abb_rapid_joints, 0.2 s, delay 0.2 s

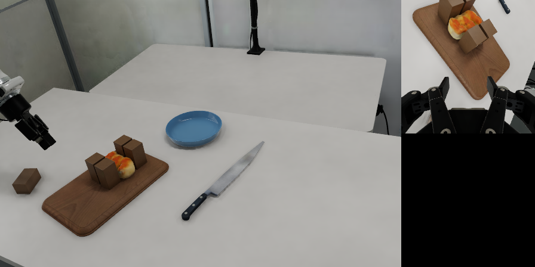R joints 43 21 1 -92 -28 88 92, 484 295 143, 5 -59 -81, -67 -62 41, 65. Camera -18 -619 738, 67 49 -56, 51 -85 -12
MoveAbsJ [42.9,21.1,1.2,-92.2,-28.0,87.8,91.6], vmax, fine, tool0;
g_MoveTo 64.9;

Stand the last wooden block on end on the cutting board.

MoveAbsJ [39.9,1.3,5.1,-118.8,-22.0,114.0,67.8], vmax, fine, tool0;
g_MoveTo 65.4;
